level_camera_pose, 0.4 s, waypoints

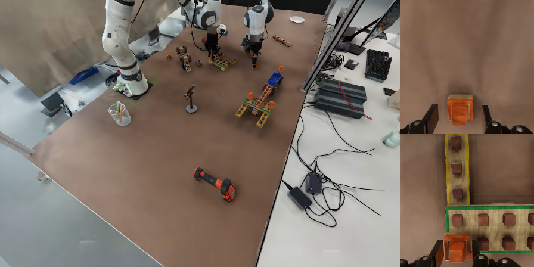R 75 709 1194, -1 100 0, 73 0 -69, 38. L 394 732 1118, 19 98 -6, 29 0 96, 54. Camera 765, -1 83 56, 100 2 0
R519677549499600500573500431038 L598683530519598494529500596054

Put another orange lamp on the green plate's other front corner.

R520674549500600499573499431045 L600686529520598494530500595054
